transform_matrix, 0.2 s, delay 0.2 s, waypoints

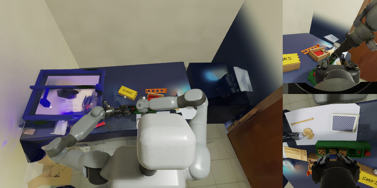R 515 -26 72, 37 -14 -92, 5 99 -14, 28. L 473 81 158, 30 -90 -31, -85 -40 35, 45. Camera -87 24 1347, 50 0 -86, -1 -100 -1
right matrix: -0.927 0.050 0.372 0.515 -0.005 0.990 -0.144 -0.026 -0.375 -0.135 -0.917 0.072; gripper: 0.028
left matrix: 0.441 -0.845 0.302 0.473 -0.155 -0.403 -0.902 0.081 0.884 0.351 -0.308 0.158; gripper: 0.045

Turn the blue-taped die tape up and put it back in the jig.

right matrix: -0.907 0.048 0.418 0.509 0.007 0.995 -0.100 -0.030 -0.421 -0.088 -0.903 0.065; gripper: 0.000
left matrix: 0.441 -0.844 0.305 0.473 -0.157 -0.407 -0.900 0.081 0.884 0.349 -0.312 0.158
